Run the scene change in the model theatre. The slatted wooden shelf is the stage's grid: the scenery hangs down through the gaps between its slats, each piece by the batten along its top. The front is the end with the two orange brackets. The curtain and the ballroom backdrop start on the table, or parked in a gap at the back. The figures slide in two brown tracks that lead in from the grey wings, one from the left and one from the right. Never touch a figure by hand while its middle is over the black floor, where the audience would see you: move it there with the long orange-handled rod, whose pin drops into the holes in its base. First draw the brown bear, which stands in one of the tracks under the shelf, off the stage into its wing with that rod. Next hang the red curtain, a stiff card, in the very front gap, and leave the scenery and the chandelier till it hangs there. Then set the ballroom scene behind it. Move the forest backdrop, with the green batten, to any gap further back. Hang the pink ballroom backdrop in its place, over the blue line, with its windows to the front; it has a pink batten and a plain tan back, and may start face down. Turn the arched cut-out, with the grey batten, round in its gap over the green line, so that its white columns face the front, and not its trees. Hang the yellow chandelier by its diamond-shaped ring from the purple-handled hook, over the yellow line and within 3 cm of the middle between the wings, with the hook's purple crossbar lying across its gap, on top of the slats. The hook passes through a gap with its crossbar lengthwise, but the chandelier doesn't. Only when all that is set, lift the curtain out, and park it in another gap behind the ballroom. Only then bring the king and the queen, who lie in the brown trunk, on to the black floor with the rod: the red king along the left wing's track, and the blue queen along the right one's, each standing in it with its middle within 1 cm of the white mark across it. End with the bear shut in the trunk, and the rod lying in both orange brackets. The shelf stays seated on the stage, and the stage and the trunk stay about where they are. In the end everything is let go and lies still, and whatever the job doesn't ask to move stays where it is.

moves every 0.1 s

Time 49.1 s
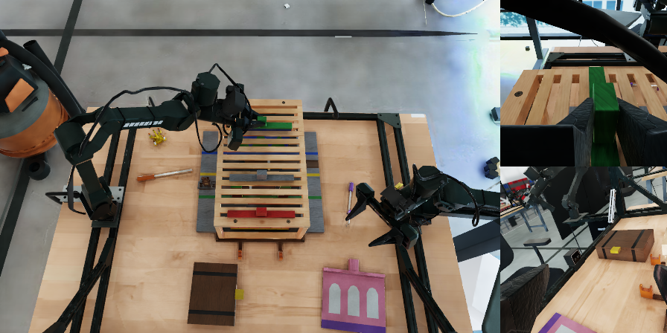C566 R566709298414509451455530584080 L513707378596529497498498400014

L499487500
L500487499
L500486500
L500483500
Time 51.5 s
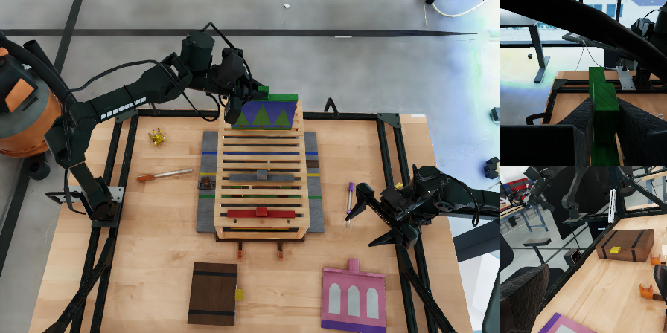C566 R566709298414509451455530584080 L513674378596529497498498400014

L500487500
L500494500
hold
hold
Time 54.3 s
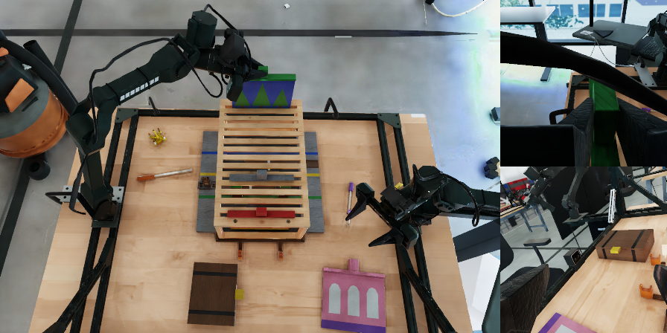C566 R566709298414509451455530584080 L513680398596529498499498400014

L500511500
L500512500
L500515500
L500514500
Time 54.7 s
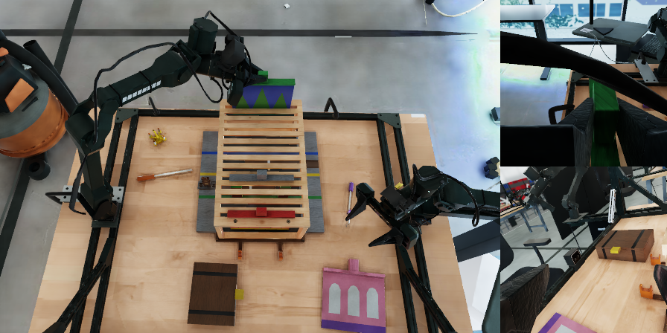C566 R566709298414509451455530584080 L513685398596529498499498400014

L500514500
L500515500
L500511501
L500510501
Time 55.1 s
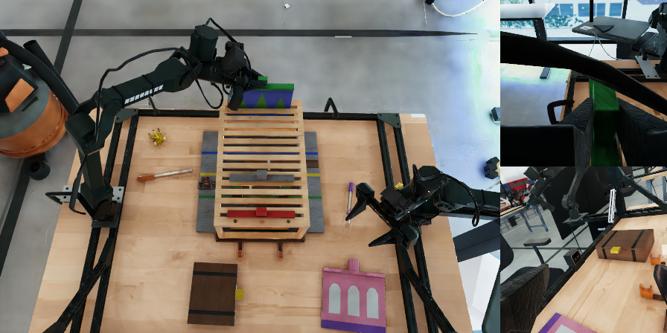C566 R566709298414509451455530584080 L513690398596529498499498400014

L500513500
L500516500
L500516500
L500515501
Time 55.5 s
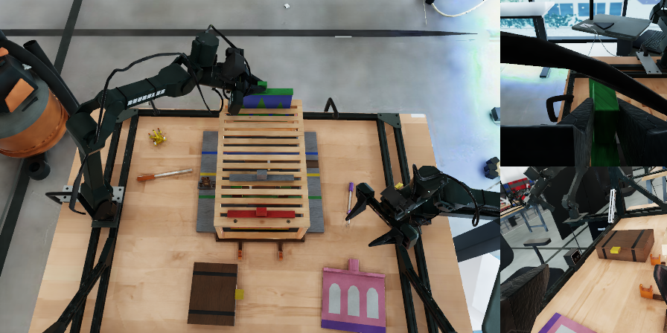C566 R566709298414509451455530584080 L513696398596529498499498400014

L500515500
L500511500
L500510500
L500512500
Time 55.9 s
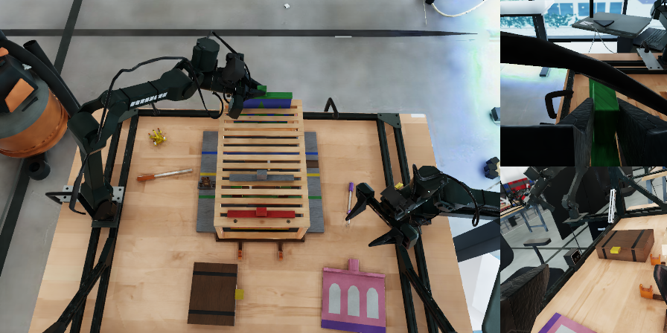C566 R566709298414509451455530584080 L513701398596529498499498400014

L500512500
L500512500
L500510501
L501509500
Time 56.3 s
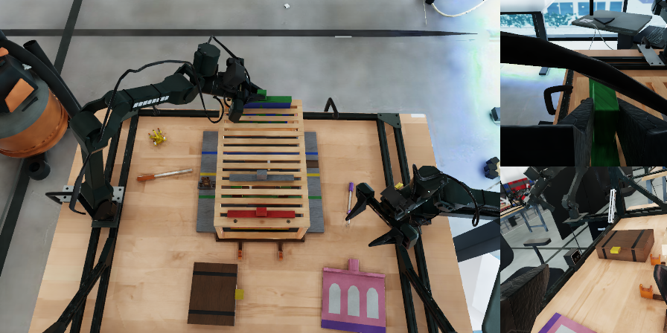C566 R566709298414509451455530584080 L513705398596529498499498400014

L500509500
L500508500
L500507501
L500506500
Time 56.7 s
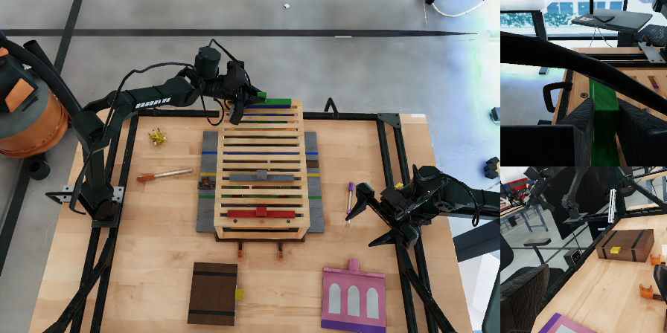C566 R566709298414509451455530584080 L513708398596529498499498400014

L500504500
L500505500
L500504500
L500505500
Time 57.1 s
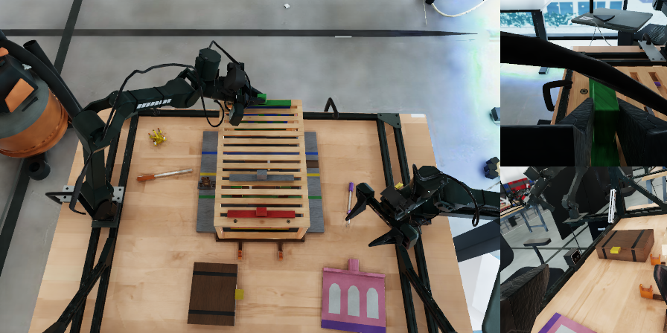C566 R566709298414509451455530584080 L513709398596529498499498400014

L500505500
L500505500
L500504500
L500506500
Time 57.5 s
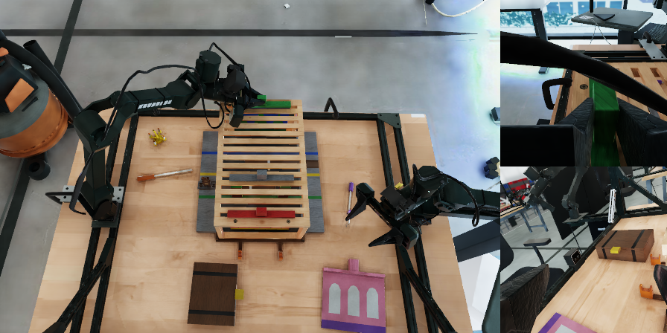C566 R566709298414509451455530584080 L513711398596529498499498400014

L499506501
L500505500
L500505500
L500504500499500501514
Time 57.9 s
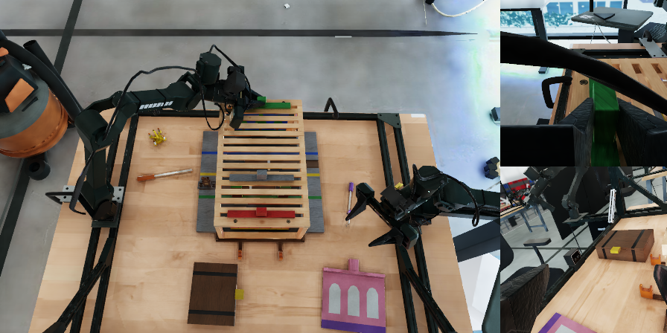C566 R566709298414509451455530584080 L513713398596529498499498400014

L500501500500500500511
L500501500500501500509
hold
hold
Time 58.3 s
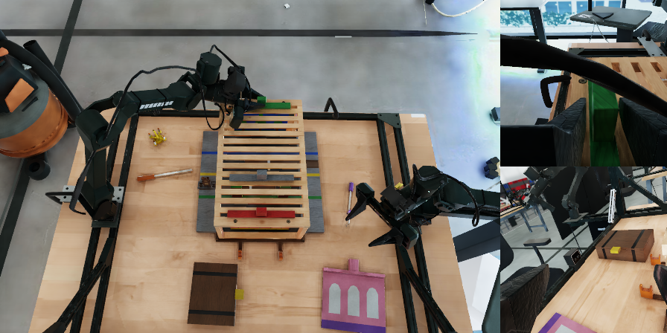C566 R566709298414509451455530584080 L513713398596529497498498400024

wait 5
L497499500
L495498500
L494499499
L495500499
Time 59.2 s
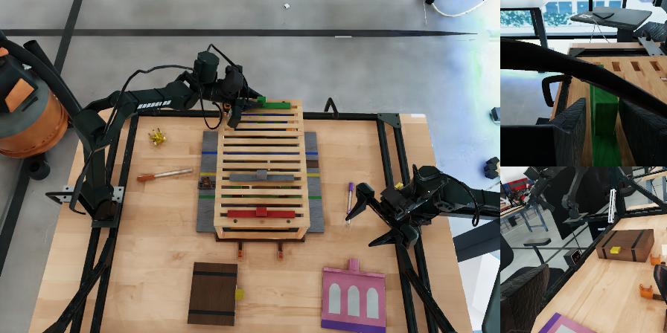C566 R566709298414509451455530584080 L512713398596529498498498400024

L495500499
L495500500
L495500500
L496500499
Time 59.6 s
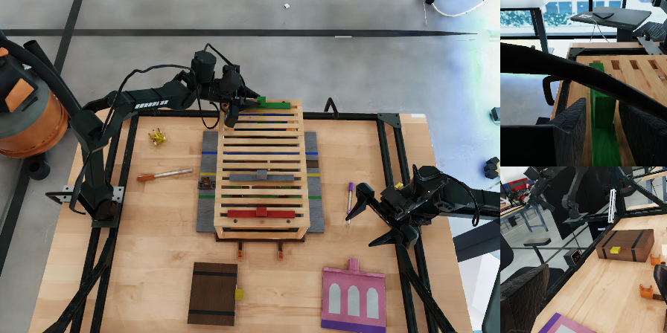C566 R566709298414509451455530584080 L510712398596529497498498400024

L496499499
L496499499
L495499500
L494500500
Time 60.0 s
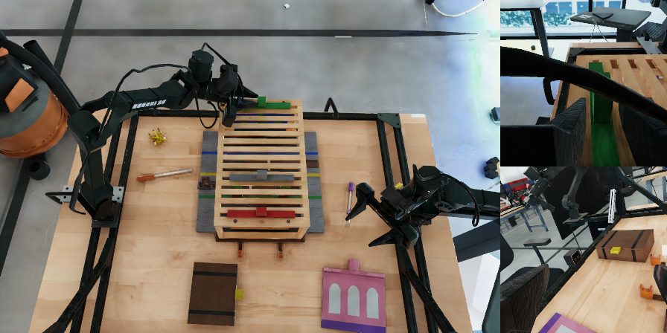C566 R566709298414509451455530584080 L508711398596529497498498400024

L496500499
L497500499
hold
hold
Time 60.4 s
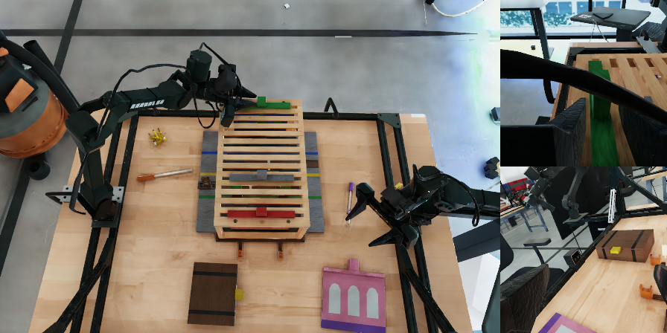C566 R566709298414509451455530584080 L507711398596529497498498400024

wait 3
R500501500499500499500
R499503499497500496500
R499506499494500492500
R498508498491501487500
R497511498489502483500
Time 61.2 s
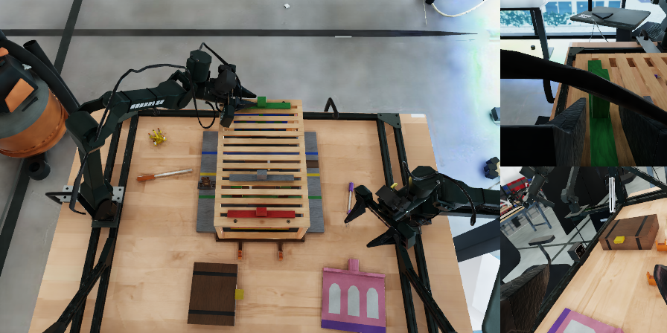C566 R566712297415516450460543581080 L507711398596529497498498400024

R498513496487501480500
R498515497485503477500
R498518495484504473500
R499519494483505471500
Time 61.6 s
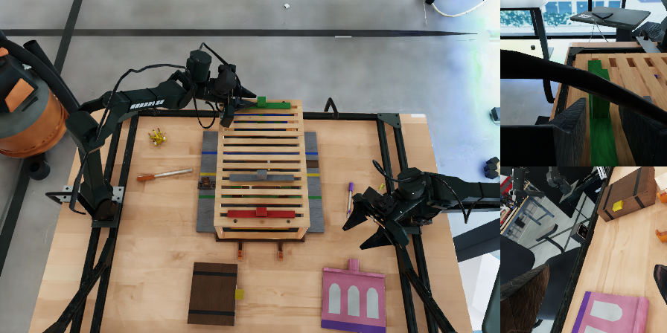C566 R565718296421532448482570570080 L507711398596529497498497400024

R500522494483506469500
R501523494484508467500
R502525494485509465500
R504525495485511465500
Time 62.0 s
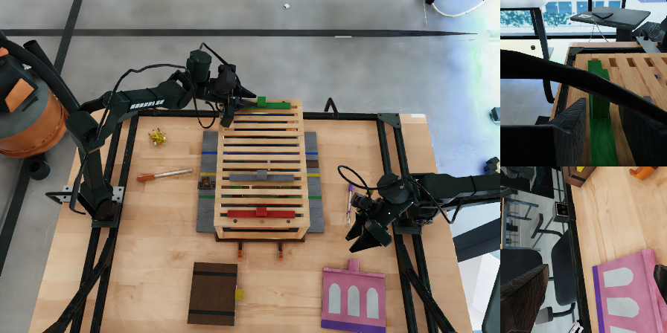C566 R566727293435553446525582551080 L507711398596529497498497400024

R505525495486513465500
R506525494489514464500
R508525494491514465500
R509525495493515466500
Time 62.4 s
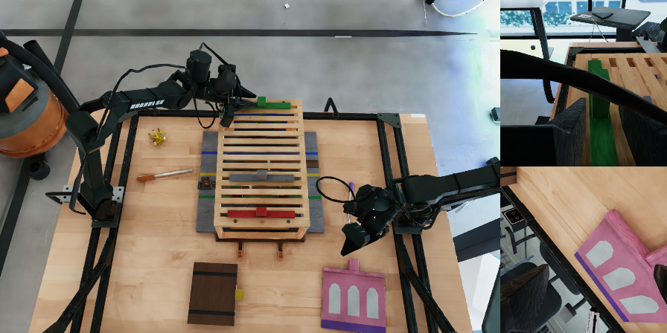C566 R569738291457573447571564529080 L507711398596529497498497400024

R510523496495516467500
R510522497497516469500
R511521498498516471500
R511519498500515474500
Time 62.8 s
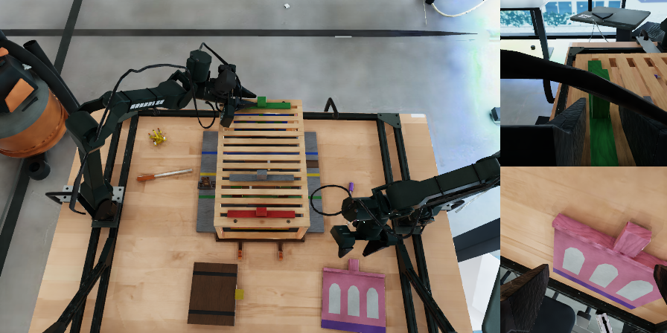C566 R573747289478584450595529508080 L507711398596529497498498400024

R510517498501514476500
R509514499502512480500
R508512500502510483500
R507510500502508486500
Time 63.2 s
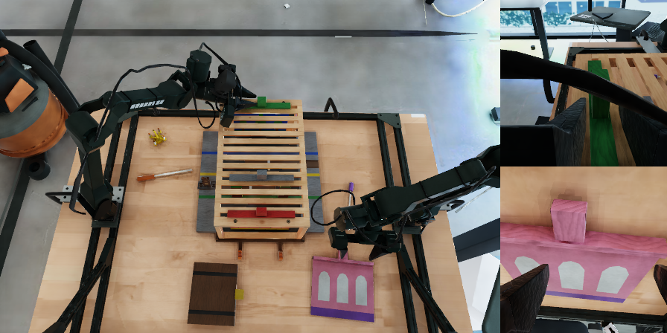C566 R577752289494588454600503493080 L507711398596529497498498400024

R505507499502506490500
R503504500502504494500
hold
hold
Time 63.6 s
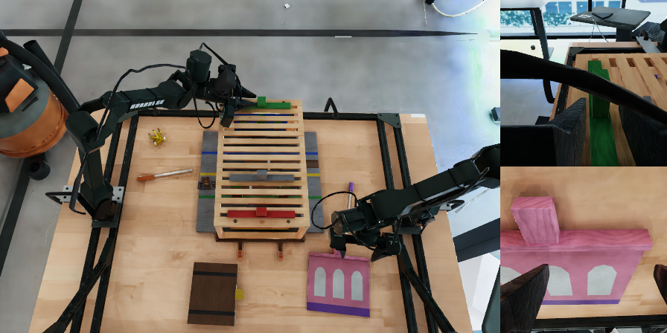C566 R578754289499590455599495488080 L507711398596529497498498400024

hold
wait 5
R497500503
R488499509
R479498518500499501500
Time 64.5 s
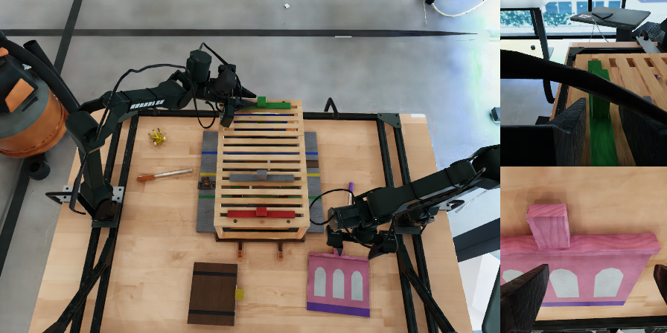C566 R575754291499590456599495488080 L507711398596529497498498400024

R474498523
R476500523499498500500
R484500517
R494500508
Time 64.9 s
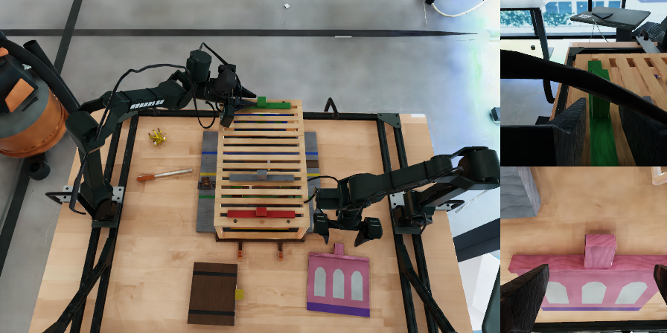C566 R568753299499589455599496490080 L507711398596529497498498400024

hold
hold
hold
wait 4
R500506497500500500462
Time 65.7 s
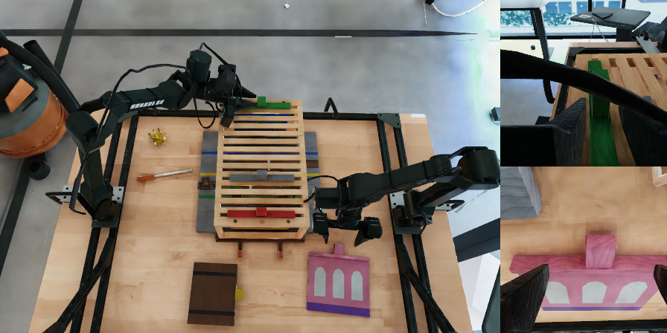C566 R568754299500589455599495490075 L507711398596529497498498400024

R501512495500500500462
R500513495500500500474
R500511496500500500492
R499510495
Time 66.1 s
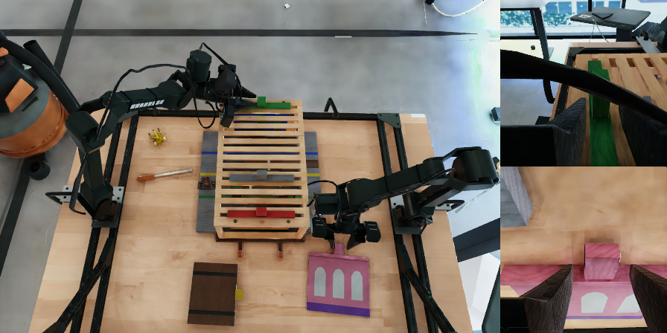C566 R568758297500589455599495490043 L507711398596529497498498400024

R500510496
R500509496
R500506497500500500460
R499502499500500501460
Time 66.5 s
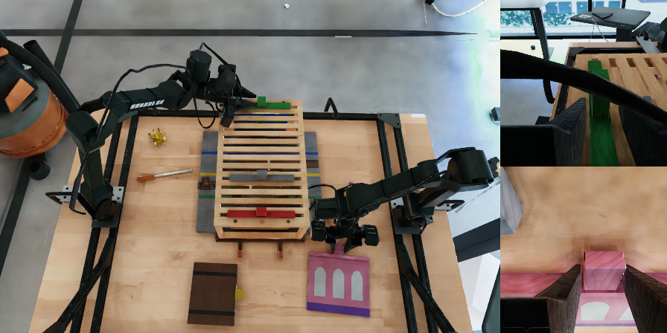C566 R568761296500589454599495490028 L507711398596529497498498400024

R500500500500500500470
R500500501500500500475
R500500501501500500475
R500500501501500500475
R500494500
R499487500
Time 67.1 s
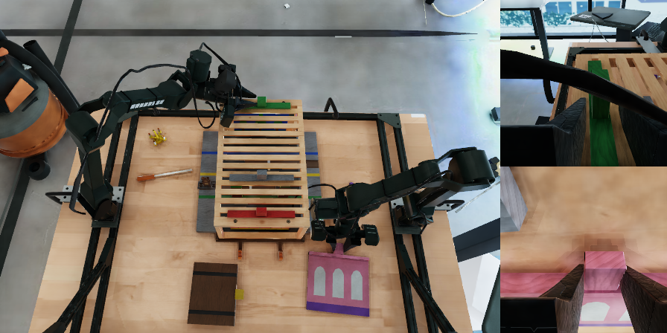C566 R567760296499589455599496490026 L507711398596529497498498400024

R499485500
R500488500
R500488500
R499486500
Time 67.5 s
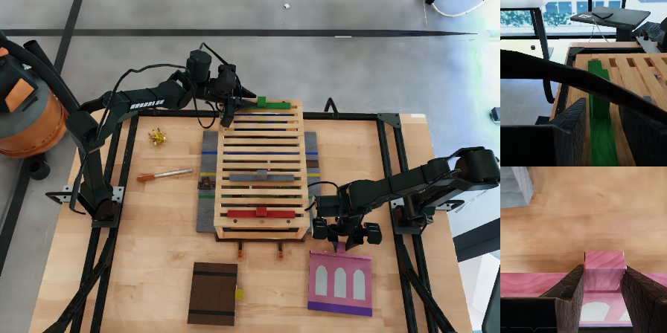C566 R567755296500589455599496490026 L507711398596529497498498400024

R499484500
R500488499
R500494500
hold
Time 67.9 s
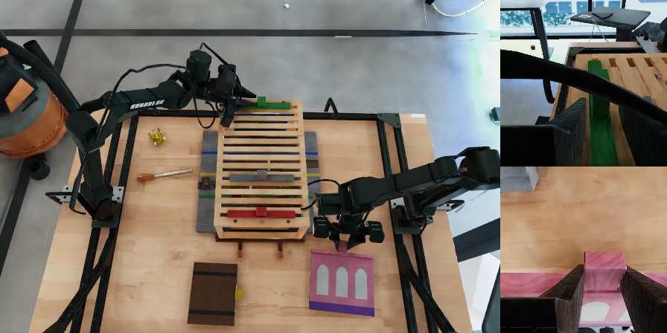C566 R568751296500589455599495490026 L507711398596529497498498400024

hold
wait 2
L494500503500499500500
L478501510500496501500
L456503518501493501500
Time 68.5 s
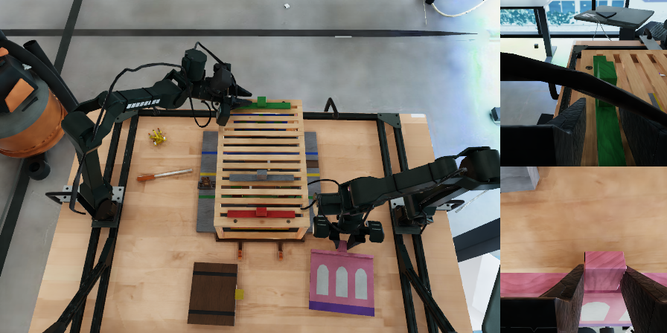C566 R567751296500589455599495490026 L501712401596529501501498400024

L435505522503491501500
L420509520503489500500
L413511513503488500500
L410514504503486500500
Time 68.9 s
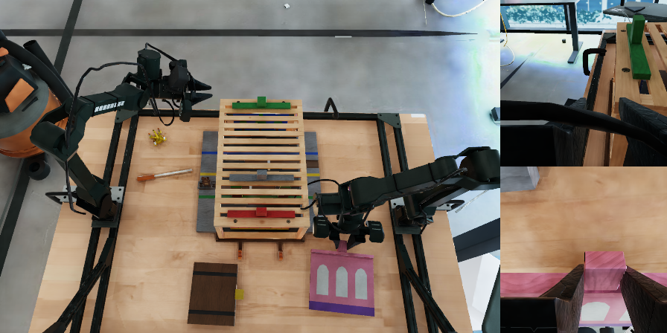C566 R567751296500589455599495490026 L469714408594529517517501402024

L414517494503486500500
L423519486503487500500
L435518481503488500500
L449517480503489500500
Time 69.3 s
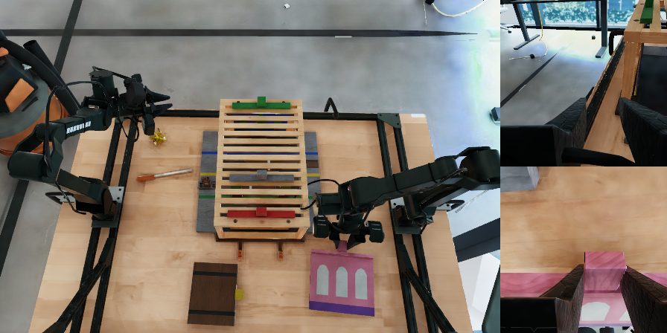C566 R567751296500589455599495490026 L442720404590528533533505406024

L464513483502492500500
L480508489502495500500
L493503495
L499502498
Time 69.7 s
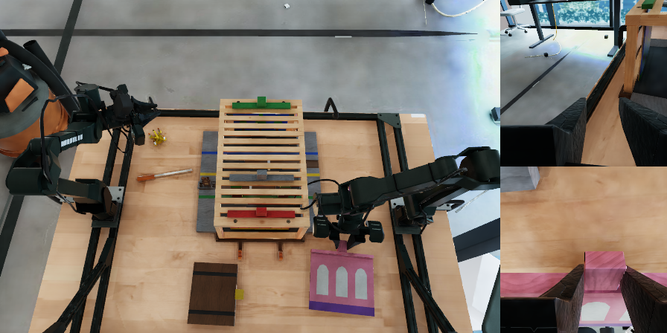C566 R567751296500589455599495490026 L432723399587526541540508409024

hold
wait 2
L489519498497497502500
L468557490491490506500
L456584473485485508500
